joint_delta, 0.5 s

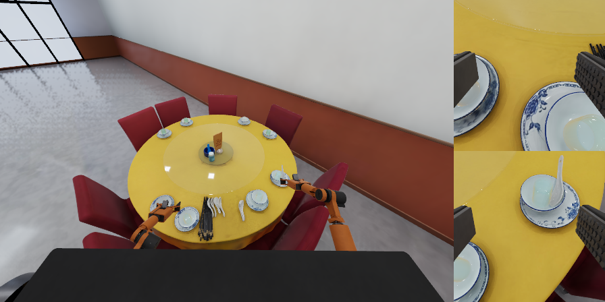R joints 111 -78 -87 -78 17 53 -9, 609 -383 243, 73 2 -68, 3 -100 0, 72. L joints -69 -91 109 -104 24 37 -20, 485 328 165, 75 -7 -65, -11 -99 -2, 71. Torso joints 180. Base. Camera 54 3 1007, 73 0 -68, 1 -100 1

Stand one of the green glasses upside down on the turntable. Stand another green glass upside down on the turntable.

L581469522575590352474500 B500500500
